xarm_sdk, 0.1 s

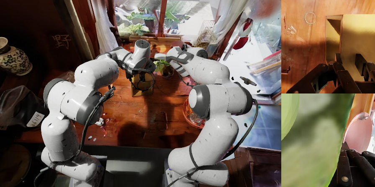R 751 -287 220, 68 11 -72, 71 11 69, 2. L 551 -16 178, 4 1 -100, 98 17 4, 33. Camera -92 -33 1156, 48 2 -88, 4 -100 0
right.set_servo_cartesian([750.6, -286.9, 220.4, 136.1, -0.2, 99.3])
right.set_gripper_position(23)
left.set_servo_cartesian([550.9, -15.5, 178.2, 177.7, 0.0, 99.7])
left.set_gripper_position(315)

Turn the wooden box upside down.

right.set_servo_cartesian([750.5, -286.8, 220.3, 136.1, -0.2, 99.3])
right.set_gripper_position(0)
left.set_servo_cartesian([550.0, -15.0, 171.3, 178.2, 0.0, 99.8])
left.set_gripper_position(555)
